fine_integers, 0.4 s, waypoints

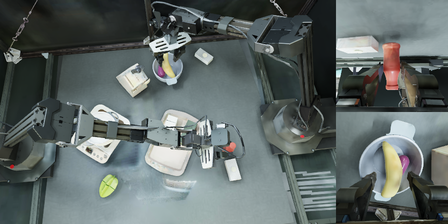R 290 -55 69, -7 15 -99, -36 92 17, 54. L -61 -226 59, -8 -85 -52, 100 -10 0, 27. Camera -224 -15 849, 37 -2 -93, -10 -100 -1
28998,-5462,6947,5715,-30386,-2522,5351,-6062,-22610,5950,16875,15336,-9535,2674

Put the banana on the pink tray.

29076,-4609,5715,5721,-30600,-2922,0,-5738,-22441,4703,16743,15379,-9547,6240
